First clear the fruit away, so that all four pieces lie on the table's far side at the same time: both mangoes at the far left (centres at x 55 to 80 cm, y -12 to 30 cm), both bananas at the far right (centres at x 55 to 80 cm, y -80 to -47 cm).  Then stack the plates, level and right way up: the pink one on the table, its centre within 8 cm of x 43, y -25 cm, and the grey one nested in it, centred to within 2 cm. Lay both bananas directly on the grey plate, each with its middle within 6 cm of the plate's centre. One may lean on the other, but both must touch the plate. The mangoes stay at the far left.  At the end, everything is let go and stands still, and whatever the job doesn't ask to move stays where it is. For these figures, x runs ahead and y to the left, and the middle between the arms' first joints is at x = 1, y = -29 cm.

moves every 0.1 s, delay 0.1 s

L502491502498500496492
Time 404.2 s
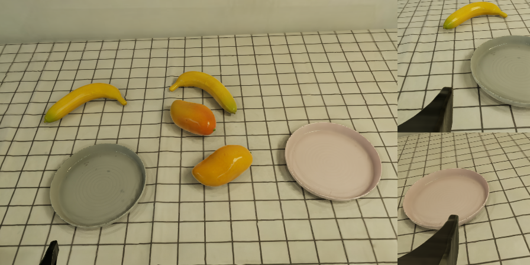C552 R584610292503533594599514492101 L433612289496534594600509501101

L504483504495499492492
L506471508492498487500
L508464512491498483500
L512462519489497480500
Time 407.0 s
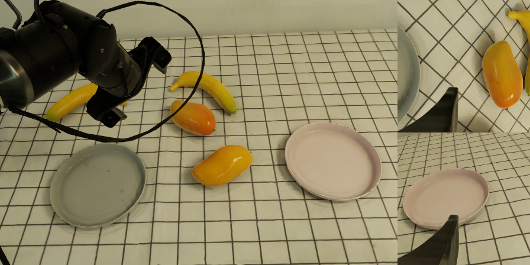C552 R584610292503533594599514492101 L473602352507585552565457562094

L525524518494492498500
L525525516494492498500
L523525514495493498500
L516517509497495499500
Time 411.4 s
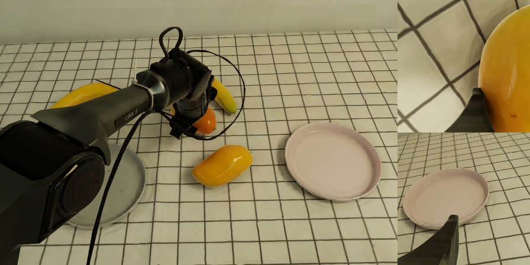C552 R584610292503533594599514492101 L492638369502591542549462578061

L499485498500500500460
L498475496500500500460
L498465495
L498460493
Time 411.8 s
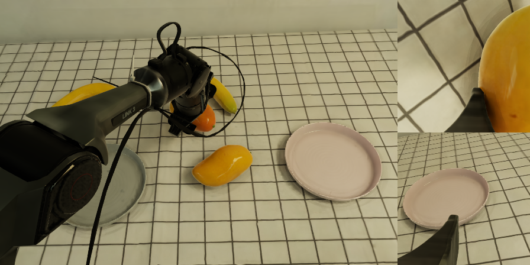C552 R584610292503533594599514492101 L491633369501590543549462579061

L498459492
L500472493
L501485494
L502494495
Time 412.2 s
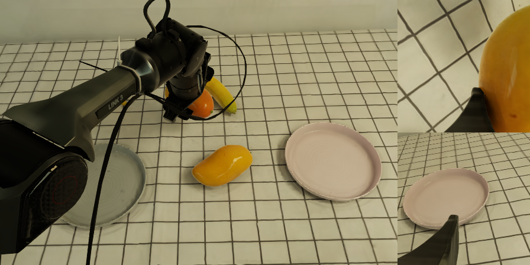C552 R584610292503533594599514492101 L490623368501590544548461579061

L503497496
L503498496
L503497496
L503497497
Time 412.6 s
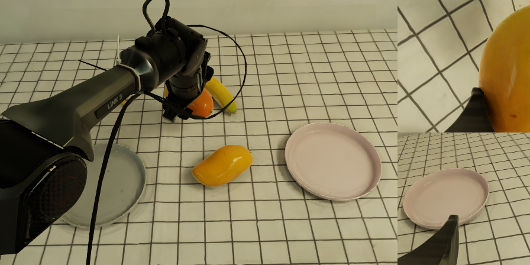C552 R584610292503533594599514492101 L490623368501590543549462579061

L503497498
L502498499
L501499499
L501499500
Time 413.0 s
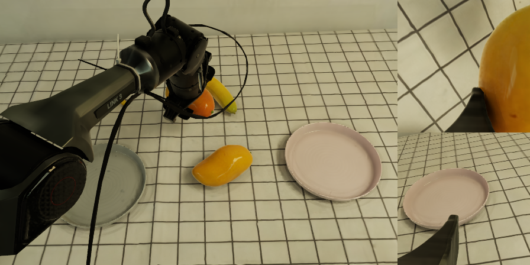C552 R584610292503533594599514492101 L491623367501590543549462579061

hold
hold
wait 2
R496488504499498499463 L494501503
R493476507498496499463 L488501506499500501490
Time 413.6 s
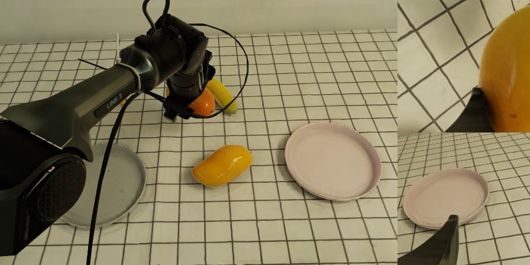C552 R584610292503534594599514492086 L491622367502590543549462578061

R489464513498494498479 L482501509
R487458517498493498500 L477502511
R488463517498493497500 L477504510498499501490
R488464520498493497500 L475504511
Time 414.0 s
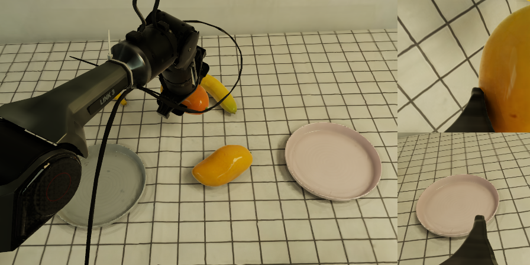C552 R580599296497538593599513498065 L486622370501591542550463578061

R487466523498493497500 L474504512
R489471520498494498500 L477505510
R488472523498494498500 L473505511498499501490
R487472527498494498500 L470506512
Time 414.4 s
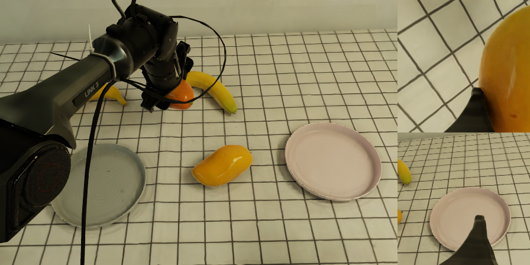C552 R576589302492540591599511504065 L479622373501591541550464579061

R485472531498493497500 L467506512497499501490
R485473532498493497500 L464506512
R484475534498493497500 L463506511
R484477534498493498500 L463506511
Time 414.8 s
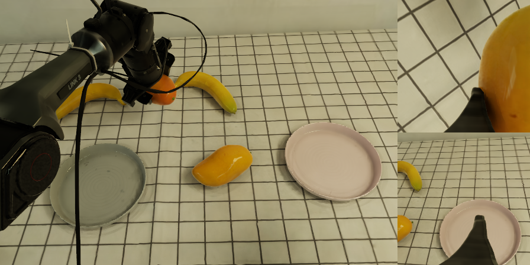C552 R572582311487544589599509510065 L470622376501592540550465579061

R483481535498493498500 L464505511
R482483536498493498500 L464505510498499500490
R481486537499493498500 L464505509
R481487537499493498500 L463506508
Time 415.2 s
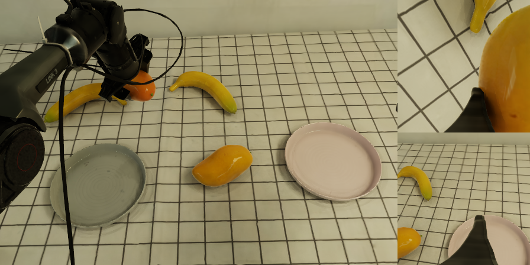C552 R566576324481547586598507518065 L457622379501592539549466580061

R480489537499493498500 L463506507
R480490538499493498500 L463505507
R479494537499493498500 L463505506
R479495537499493498500 L463505505
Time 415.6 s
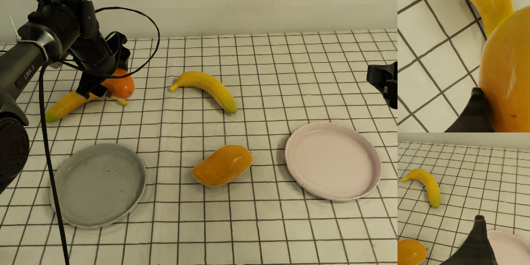C552 R560575335476550583597506524065 L447622381501592538549466580061

R478498537499493498500 L462505504
R478500536499493498500 L462504504
R477503535499494498500 L462504503
R477504535499494498500 L463504502
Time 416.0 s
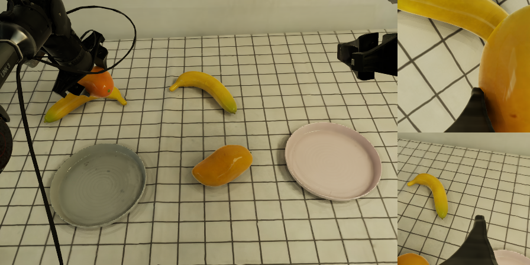C552 R552576349471553580595505531065 L434622383501592538549466580061

R476506534500494498500 L463504501
R476507534500493498500 L463504501
R476509533500493498500 L462504500500500500490
R476510533500494498500 L462504500
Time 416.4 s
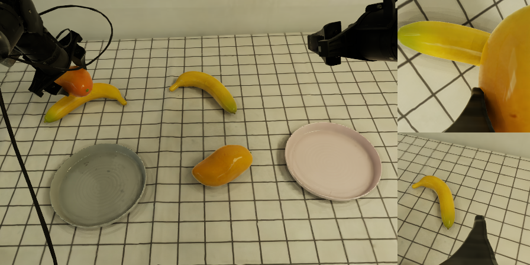C552 R545580360467555577593504537065 L423622383501592538549466580061

R475512531500494498500 L462504499
R475513529500494499500 L463505498501500500490
R475515528500494499500 L463506497
R475516527500494499500 L463506497
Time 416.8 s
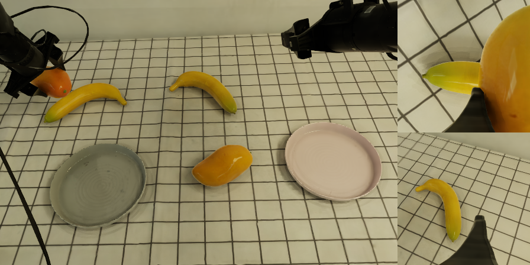C552 R537586370463557574591503542065 L411622382501592539550465579061

R474518526500494499500 L463508497
R474518525500494498500 L463509497501499500490
R474520524500494499500 L463511496502499500490
R475521523500494499500 L464512496
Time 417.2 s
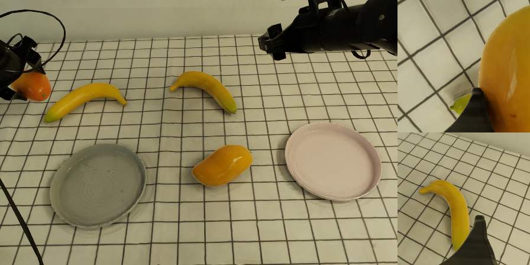C552 R530593377460558571588503547065 L402624381501592540550465579061

R475523521500494499500 L465518497
R475524519500494499500 L467523497502500500490
R475525518501494499500 L475526498
R475525517501494499500 L481528499
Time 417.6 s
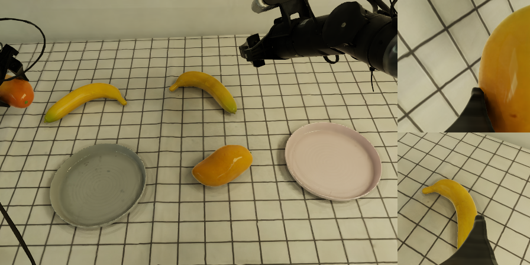C552 R522605384457560567585502553065 L391628379502591542551463578061

R476526516501494499500 L489525500
R477525515501495499500 L493523500
R477526513501495499500 L495518500
R478525512501495499500 L495514500
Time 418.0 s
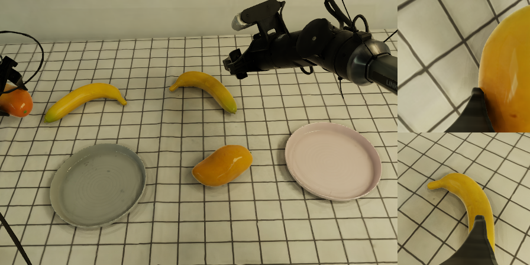C552 R514616388454562564582502557065 L389634379502591542551463577061

R484516509502496500500 L495511500
R487512507502497500500 L495509499
R488510507502497500500 L495507499
R489508507502498500500 L495507499
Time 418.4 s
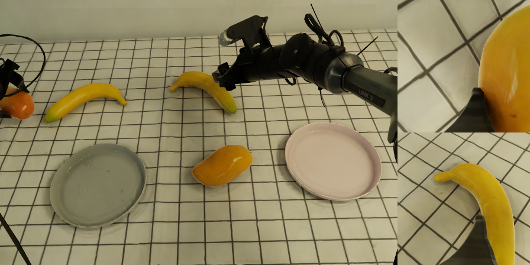C552 R509624390451563561579502561065 L389636379502590543551462577061

R490508506502498500500 L495506499
R492503504 L495506499
R493501504 L496506499500498500527
R494499505503499500500 L497504499500498500527
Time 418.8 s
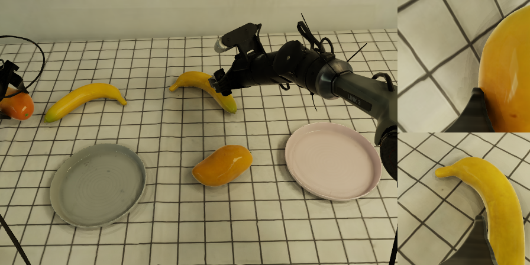C552 R508628390451563560578502562065 L388637379502590543550462578065

R494500505503499500500 L499502500500499500521
R494501505 L500501499
R493501504 L500502499
R494501504
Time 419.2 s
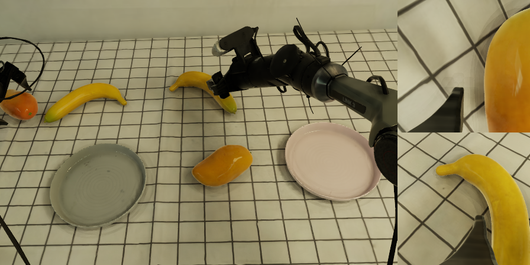C552 R507631391451563560578502562065 L388637379501590543550462578086

R495498504
R496495504
R497493504
R497493503
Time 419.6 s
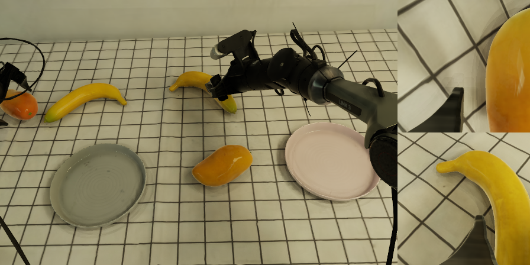C552 R506632391451563560578502563065 L388637379501590543550462578086

R497493503
R497494503
R498494503
R499496502
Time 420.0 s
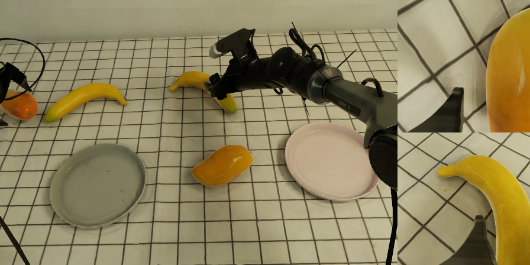C552 R505631392450562561578501563065 L388637379501590543550462578086

hold
hold
hold
R497506505500497500500 L499488496
R495511510500495500500 L497477491
